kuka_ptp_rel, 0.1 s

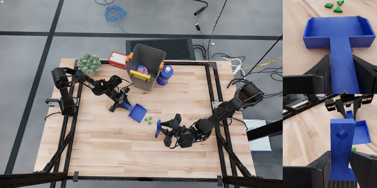R joints 36 93 41 10 49 48, -105 -81 117, 33 83 -44, 86 -46 -22, 24. L joints 28 104 29 26 47 40, 38 109 18, -44 -72 -54, -85 52 0, 24. Camera -312 22 1031, 40 0 -92, 2 -100 0

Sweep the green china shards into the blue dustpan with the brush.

R: PTP_REL {A1 0.07, A2 1.08, A3 -1.14, A4 3.99, A5 2.33, A6 -3.59}
R: GRIP(0.0)
L: GRIP(0.0)
